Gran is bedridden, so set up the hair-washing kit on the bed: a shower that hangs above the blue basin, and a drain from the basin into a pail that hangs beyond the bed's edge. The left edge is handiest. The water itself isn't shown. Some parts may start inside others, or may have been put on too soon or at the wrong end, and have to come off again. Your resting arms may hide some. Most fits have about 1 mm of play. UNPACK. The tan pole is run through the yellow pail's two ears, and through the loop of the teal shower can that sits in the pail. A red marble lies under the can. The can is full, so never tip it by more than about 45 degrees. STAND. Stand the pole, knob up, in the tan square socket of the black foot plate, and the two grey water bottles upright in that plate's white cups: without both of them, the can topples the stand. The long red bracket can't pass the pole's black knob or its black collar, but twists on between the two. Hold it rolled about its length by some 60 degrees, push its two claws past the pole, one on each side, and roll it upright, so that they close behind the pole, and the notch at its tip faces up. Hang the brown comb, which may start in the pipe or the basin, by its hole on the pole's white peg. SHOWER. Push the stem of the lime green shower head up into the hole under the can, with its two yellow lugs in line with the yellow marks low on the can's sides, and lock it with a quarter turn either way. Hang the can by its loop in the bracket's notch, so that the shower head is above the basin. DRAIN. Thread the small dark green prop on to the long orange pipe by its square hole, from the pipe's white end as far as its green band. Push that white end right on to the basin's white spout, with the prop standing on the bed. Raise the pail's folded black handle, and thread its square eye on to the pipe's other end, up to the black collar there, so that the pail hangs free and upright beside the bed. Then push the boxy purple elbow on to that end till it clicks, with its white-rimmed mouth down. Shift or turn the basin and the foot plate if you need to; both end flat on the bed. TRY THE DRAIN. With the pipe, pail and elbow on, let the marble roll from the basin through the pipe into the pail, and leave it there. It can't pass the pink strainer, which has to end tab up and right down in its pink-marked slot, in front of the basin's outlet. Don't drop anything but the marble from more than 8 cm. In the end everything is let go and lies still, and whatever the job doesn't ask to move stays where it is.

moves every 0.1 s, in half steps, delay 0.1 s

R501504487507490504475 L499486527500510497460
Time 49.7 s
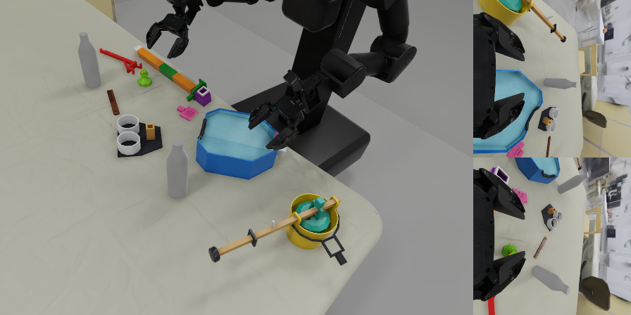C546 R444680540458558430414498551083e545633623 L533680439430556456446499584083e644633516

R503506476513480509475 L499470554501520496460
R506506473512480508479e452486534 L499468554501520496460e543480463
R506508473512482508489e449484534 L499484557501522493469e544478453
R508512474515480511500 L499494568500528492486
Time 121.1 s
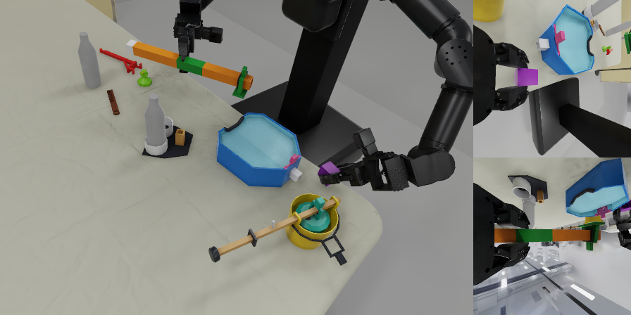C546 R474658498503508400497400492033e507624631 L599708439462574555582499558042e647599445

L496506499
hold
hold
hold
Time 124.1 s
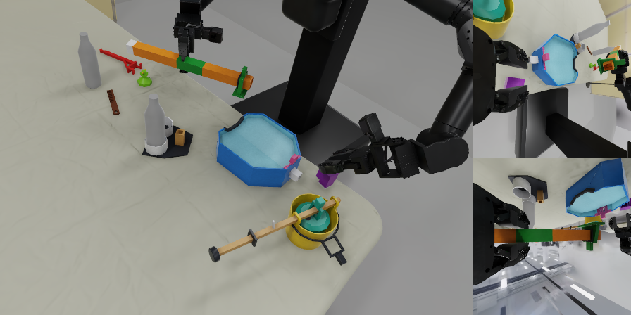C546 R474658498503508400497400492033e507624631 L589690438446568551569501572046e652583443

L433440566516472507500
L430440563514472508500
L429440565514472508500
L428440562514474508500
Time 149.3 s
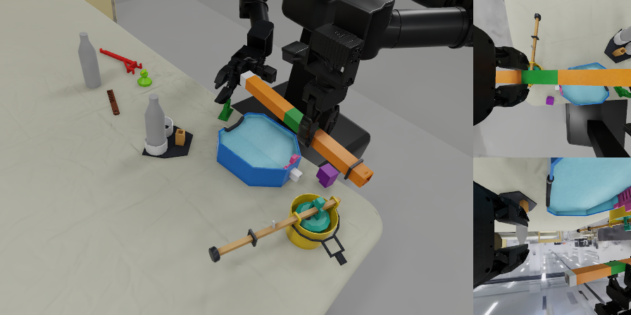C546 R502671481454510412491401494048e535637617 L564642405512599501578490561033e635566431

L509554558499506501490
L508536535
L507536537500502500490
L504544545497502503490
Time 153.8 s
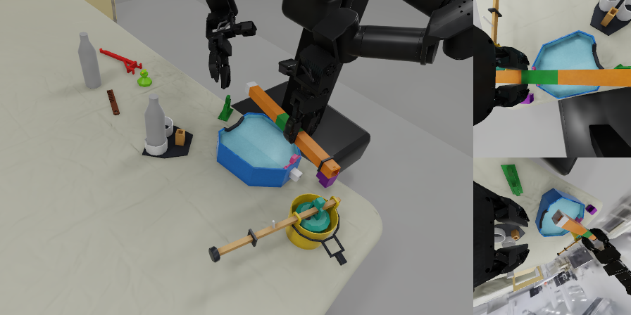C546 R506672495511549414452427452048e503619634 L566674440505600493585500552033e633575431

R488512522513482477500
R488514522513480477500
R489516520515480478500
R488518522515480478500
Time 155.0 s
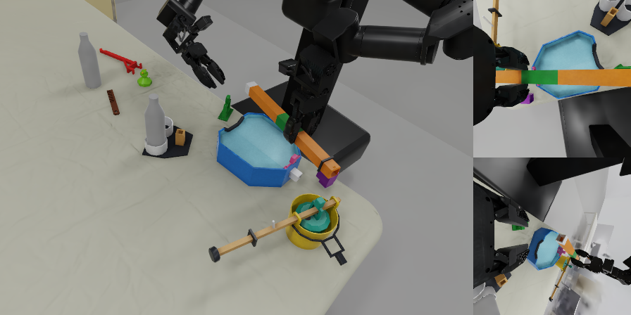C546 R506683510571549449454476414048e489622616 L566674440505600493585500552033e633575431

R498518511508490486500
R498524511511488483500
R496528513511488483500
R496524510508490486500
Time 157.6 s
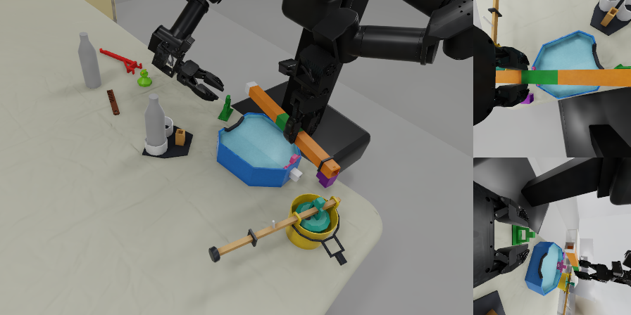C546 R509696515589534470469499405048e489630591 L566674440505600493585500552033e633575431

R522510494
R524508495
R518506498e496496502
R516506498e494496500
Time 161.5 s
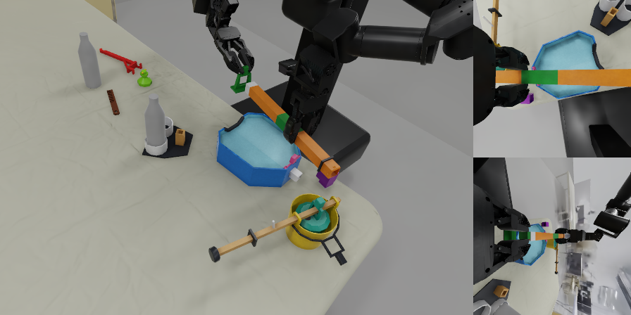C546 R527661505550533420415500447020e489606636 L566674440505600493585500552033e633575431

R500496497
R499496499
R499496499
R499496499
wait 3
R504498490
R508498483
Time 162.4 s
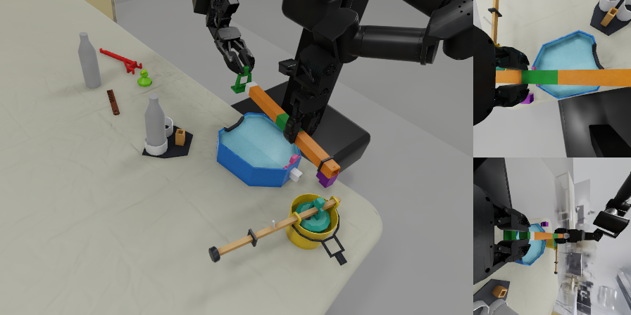C546 R527661504550533420415500447020e489607635 L566674440505600493585500552033e633575431

R509498484
R508500488
R508502488
R508502488
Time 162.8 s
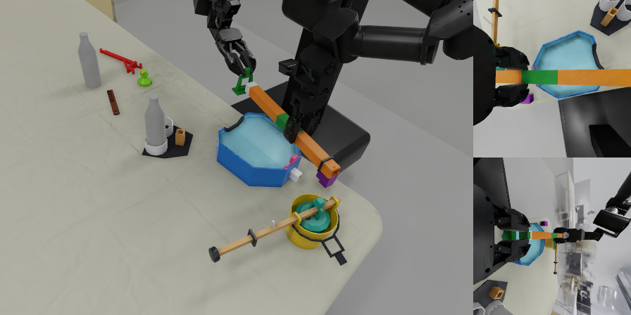C546 R528661501550533420415500447020e490609634 L566674440505600493585500552033e633575431

R508500488
R508500488
R508500491
R504500496
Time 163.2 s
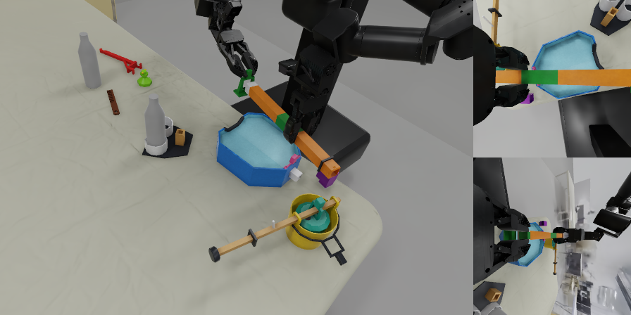C546 R529661499550533420415500447020e491612632 L566674440505600493585500552033e633575431

hold
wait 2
R503504500
R504506498
R503506500
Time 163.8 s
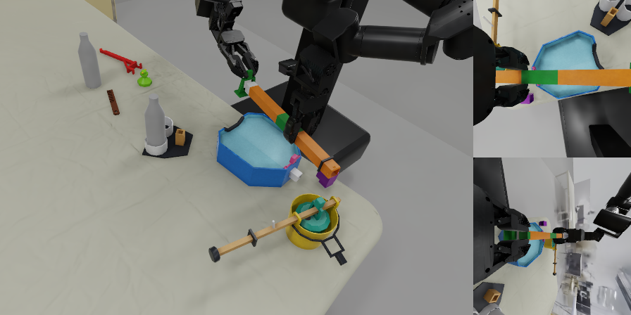C546 R530661499550533420415500447020e491612632 L566674440505600493585500552033e633575431

hold
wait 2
R501502496
R503502491
R502500489
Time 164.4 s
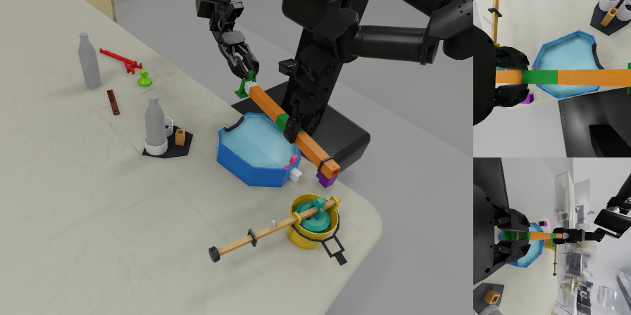C546 R531661498550533420415500447020e492613632 L566674440505600493585500552033e633575431

R504500490
R507500490
R508500488
R505498491
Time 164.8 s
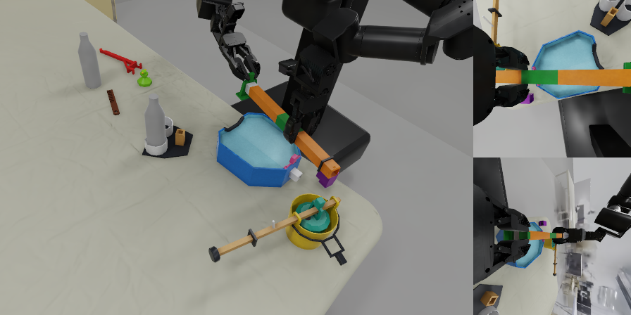C546 R531661496550533420415500447020e492615630 L566674440505600493585500552033e633575431

R505498491
R507498490
R507498490
R504498493
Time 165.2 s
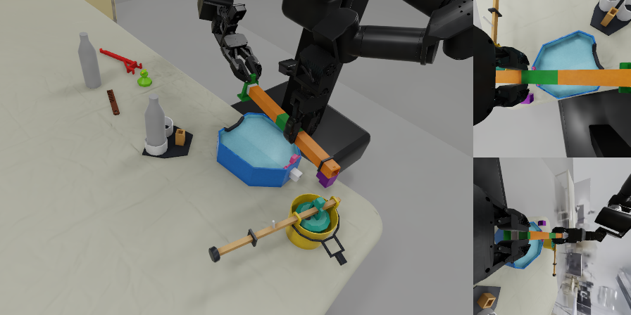C546 R533661494550533420415500447020e493617629 L566674440505600493585500552033e633575431

hold
hold
hold
R511500483
R522500465
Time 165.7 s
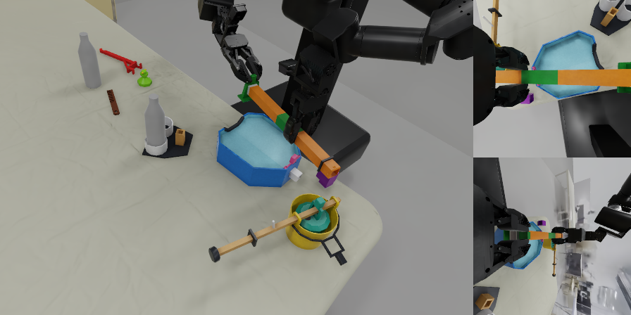C546 R533661493550533420415500447020e493618627 L566674440505600493585500552033e633575431

R527498457
R526498458
R526500458
R526500458
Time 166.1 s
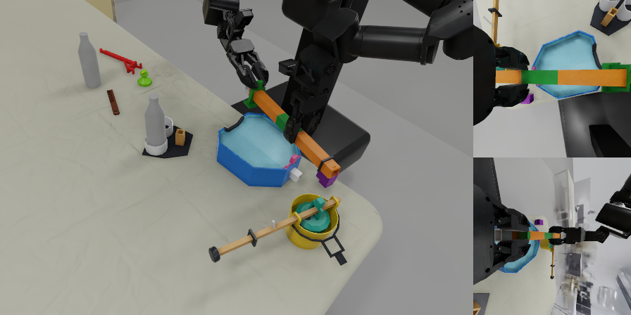C546 R538661485550533420415500447020e496625621 L566674440505600493585500552033e633575431

R526500458
R526500458
R526500458
R526500458
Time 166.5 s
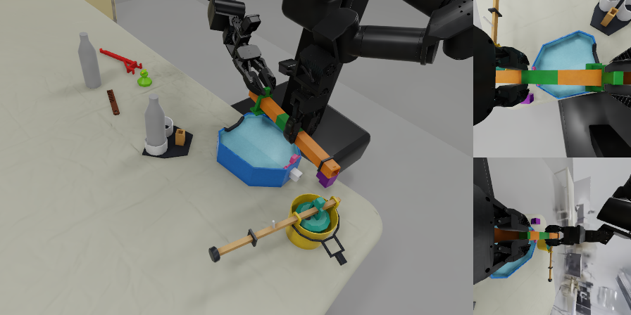C546 R544661476550533420415500447020e499631612 L566674440505600493585500552033e633575431

R526502458
R527502457
R527502457e525524452
R526500458e527522454
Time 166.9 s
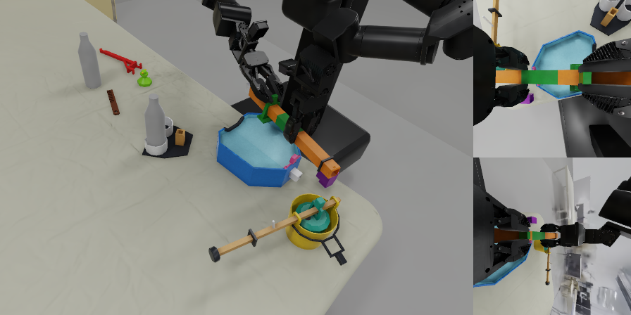C546 R549661467550533420415499447020e502635603 L566674440505600493585500552033e633575431

R527500460
R526502458
R526502458
R526502458
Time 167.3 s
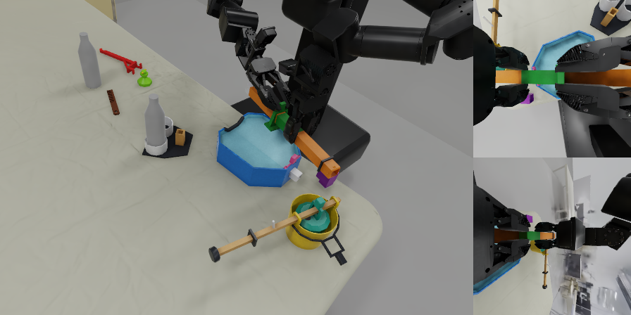C546 R555661459550533420415500447020e506639594 L566674440505600493585500552033e633575431

R523502461
R519502468
R516502474
R508502486
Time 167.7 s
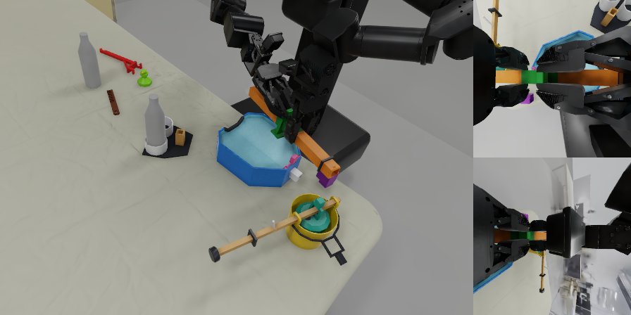C546 R559660451550533420415500447020e509640586 L566674440505600493585500552033e633575431

R507502487
R507502487e491496480
R509502487e488496481
R507502487
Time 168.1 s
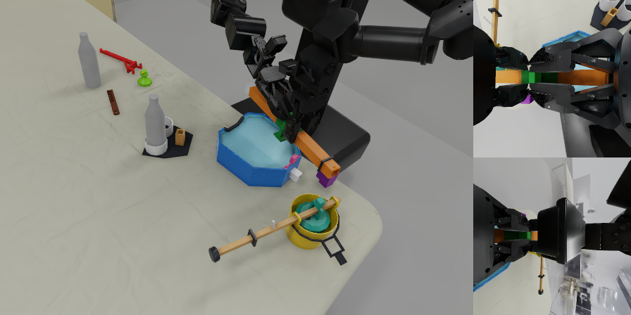C546 R561660448550533419415500448020e509640583 L566674440505600493585500552033e633575431

R508502488
R508500488
R505502491
R503502494e488496489
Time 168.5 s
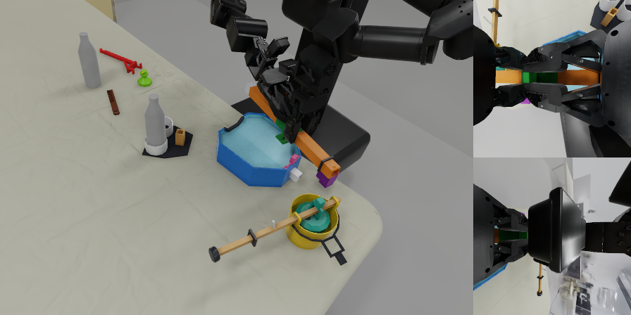C546 R563660446550533420415500447020e509640580 L566674440505600493585500552033e633575431

Re487496493
hold
hold
hold
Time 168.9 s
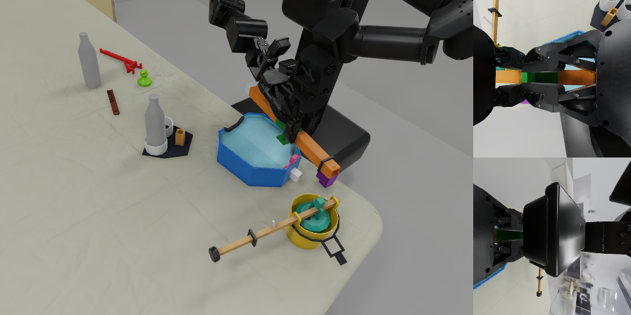C546 R563660446550533420415500447020e508640579 L566674440505600493585500552033e633575431

R499502501503500500520
R499502501503500500520
R500498500500500500517
R499496499499500499508
hold
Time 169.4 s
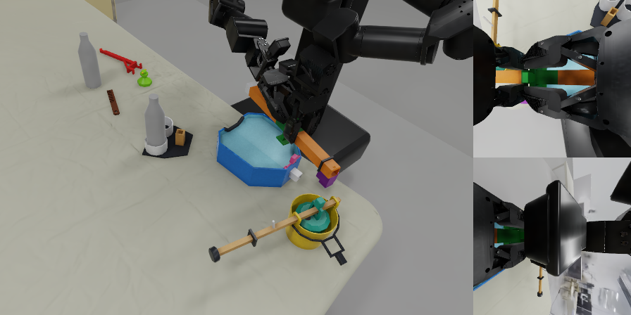C546 R563661446550533420415500447037e508639579 L566674440505600493585500552033e633575431

hold
R499504501
hold
R491492516
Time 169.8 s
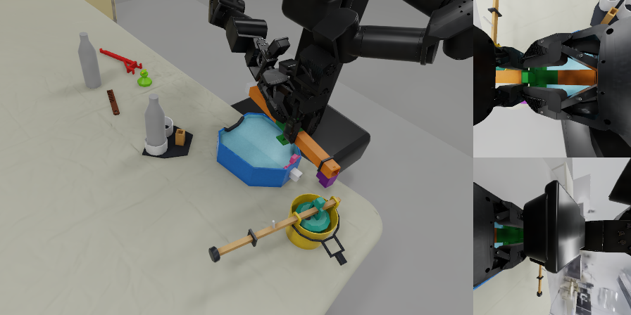C546 R563660446550533420415500447038e507639579 L566674440505600493585500552033e633575431

R483482530
R483476530
R492482517
R493486513
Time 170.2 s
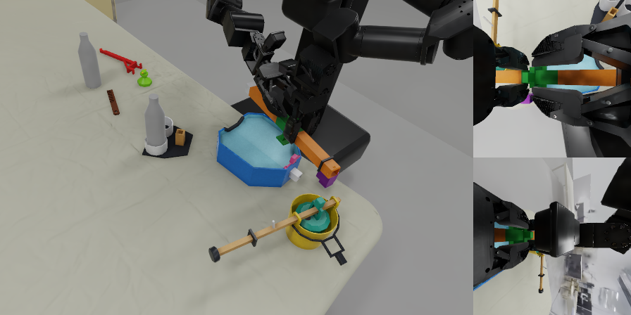C546 R559658450550533420415500447038e505639583 L566674440505600493585500552033e633575431

R493488516
R492486514e482492510
R495488511e483494509
R493488510
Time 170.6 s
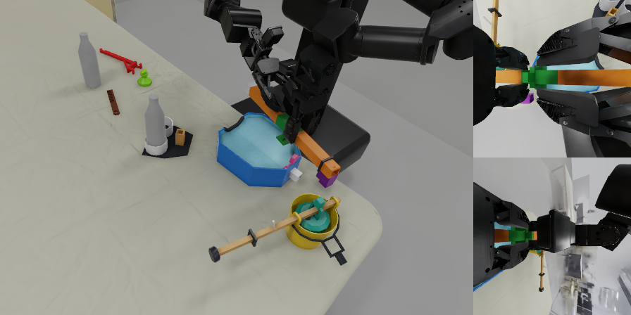C546 R558656453550533420415501447038e503638586 L566674440505600493585500552033e633575431

R498488511
R493488510
R495492509
R497494506
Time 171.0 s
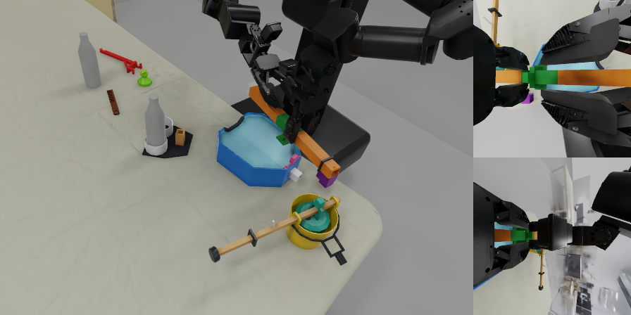C546 R556655455550533420415500447038e501637587 L566674440505600493585500552033e633575431

R503496503
hold
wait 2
L524502484500496500490
L550504467500494500490
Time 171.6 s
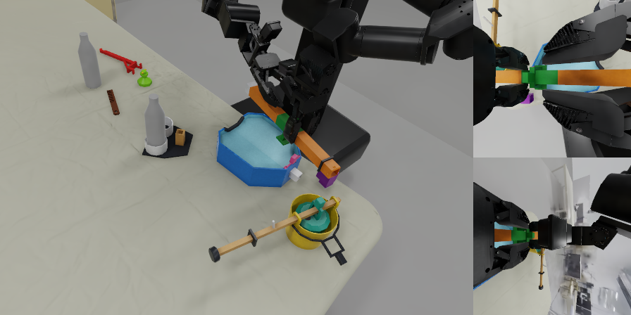C546 R556654456550533420415500447038e501637588 L567674439505600493585500552033e634575431

L565506457500490500490
L542504473500492500490
L542504473500492500490
L551504466501494501490
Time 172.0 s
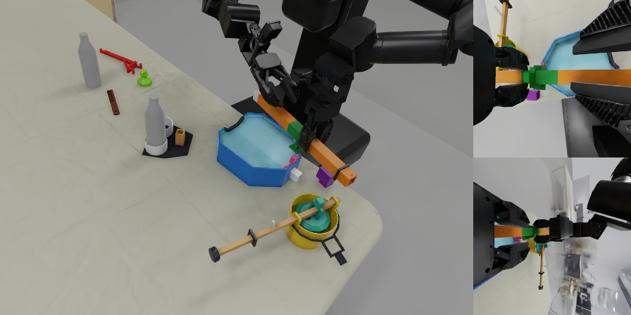C546 R556654456550533420415500447038e501637588 L576675433504600493583500556033e646575437

L566508455500490500490
L540504472500492500490
L540504475501492499490
L551504466501494501490
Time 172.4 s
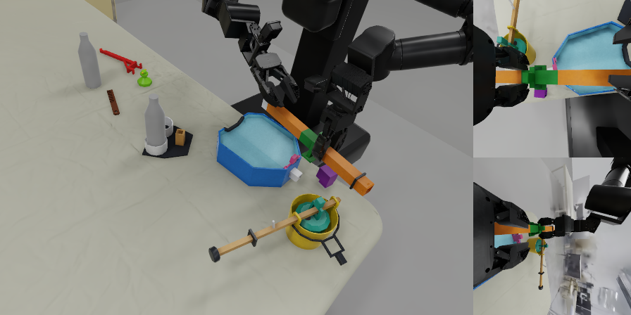C546 R556654456550533420415500447038e501637588 L586676427504600494580500560033e657575445

L565506454500490500490
L541502470500492500490e522490521
L540502472500494500490e516486515
L551506466500494500490
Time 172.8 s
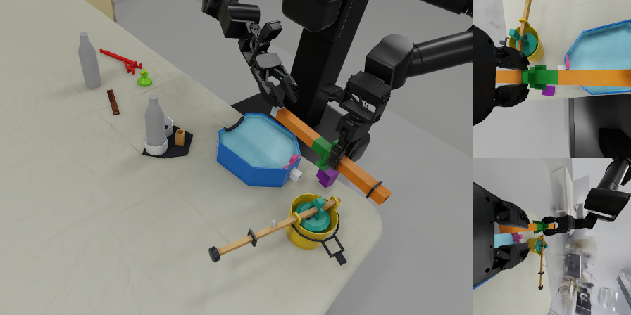C546 R556654456550533420415500447038e501637588 L595677420504600495577501564033e663574451

L566508455501490499490
L544506470501492499490
L541506465500494500490
L544508456501496501490
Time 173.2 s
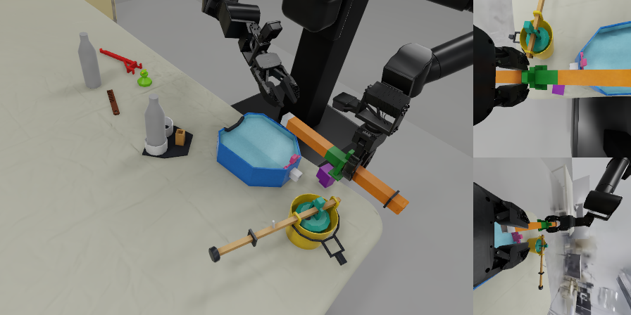C546 R556654456550533420415500447038e501637588 L605678413504600495574500567033e666573455

L556508446500492500490
R488516481504494504500 L549506445500494500490
R478532463507490507500 L546508442500494500490
R462542450510490510500 L543508439
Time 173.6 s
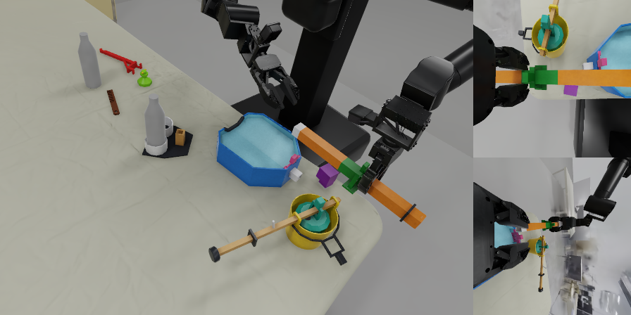C546 R556656454552535422417501445038e500637585 L615680403504600496572500569033e667573456

R474530470507494507500 L526504461e490490488
R475526468504494507500 L527504462500496500490e488490483
R476534464507490507500 L537510455
R466540454510490510500 L549512442
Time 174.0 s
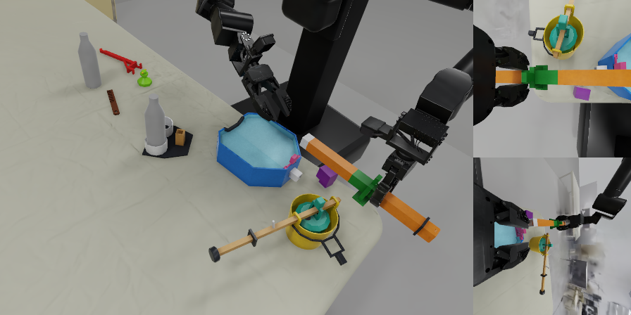C546 R552662447555541427420500439038e497634576 L622681393504600496571500571033e665572453

R473530467507494507500 L533508459500496500490
R472532463507494507500 L526522469
R469542457509490508500e481468436 L523536470
R462542450509490511500e482460428 L527540468501496499490
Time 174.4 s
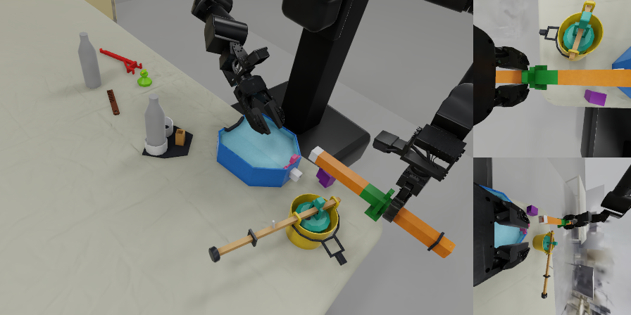C546 R547668439558547433425500434038e495631565 L628684384503600495569501572033e661573449

R459544453510490512500 L521552478
R465542453510488510500 L512566487501496499490
R465540456509490508500 L510570493
R468530470507496507500 L511548497
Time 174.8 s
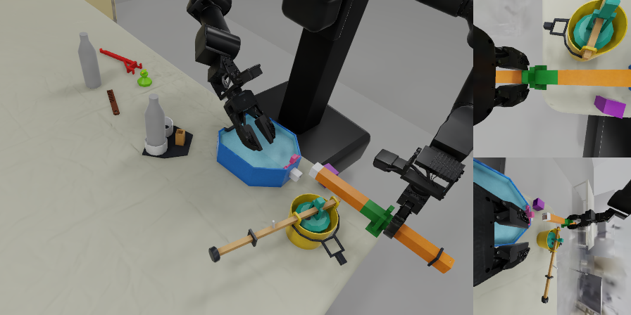C546 R542676429561554442431500428038e494624551 L631695379503600495567501574033e654575443

R480518489 L507540501
R491506497 L503538503
Re486486495 L502536504
Re483484495 L503530503
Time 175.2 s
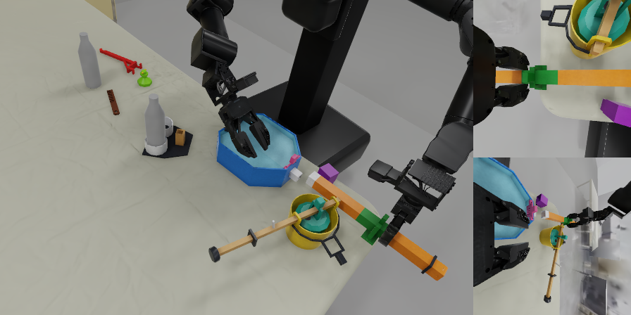C546 R539678427560556444431501427038e495621546 L631704379503600496567501574033e648579438

R490504502 L503524503501498499490
R492506503 L499518507
R496502502 L497512509
L495512509
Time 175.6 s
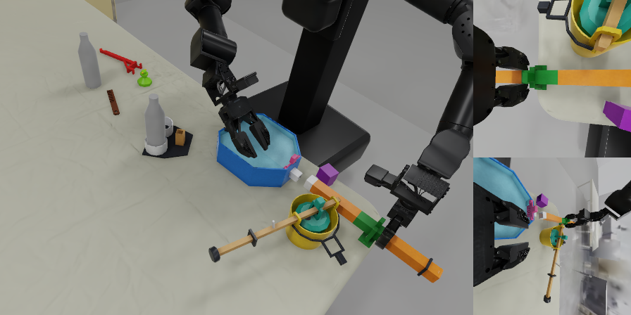C546 R539679427560557444432500427038e494619545 L631708379504600496567500574033e644580437

L490512510
Re486486495 L490512510
Re486484495 L495508509
R497502500 L497504506
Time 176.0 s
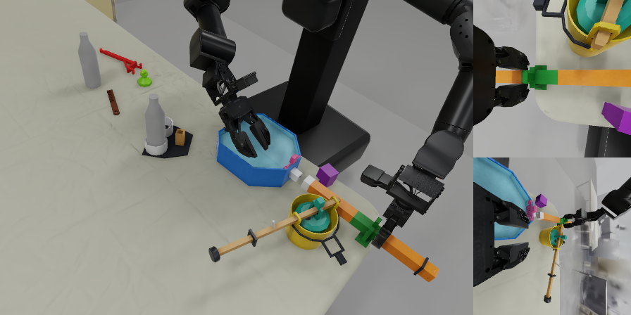C546 R539678427560557444431501427038e493618545 L629709381504600496567500574033e644581437

hold
hold
hold
hold
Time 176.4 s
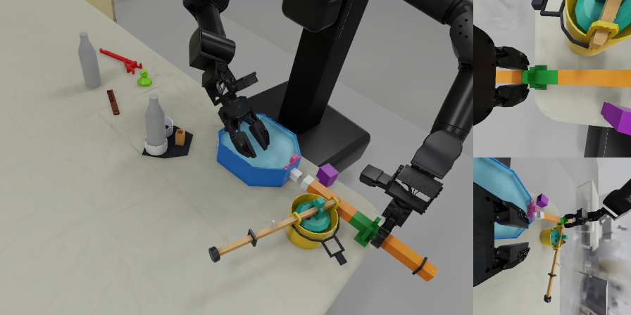C546 R539679427560557444431500427038e492618545 L629710381504600496567500574033e644581437

hold
hold
hold
hold
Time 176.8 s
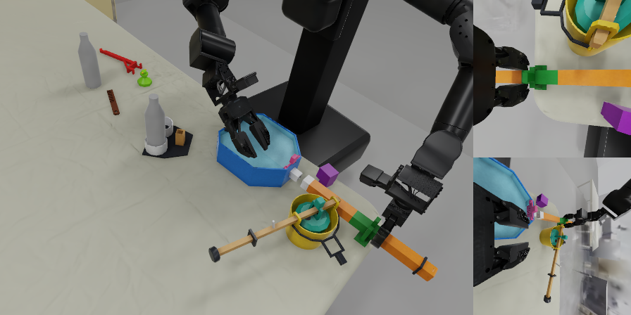C546 R539679427560557444431500427038e492617545 L629710381504600496567500574033e644581437

L499506504
L497510506
L495512509501500501490
L492506509
L490502507
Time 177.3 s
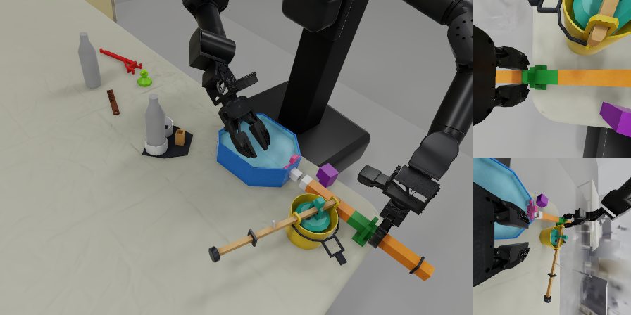C546 R539679427560557444431500427038e492617545 L628712382504600497567500575033e643582436

L492498506
L497496500
L500498497
L500498497
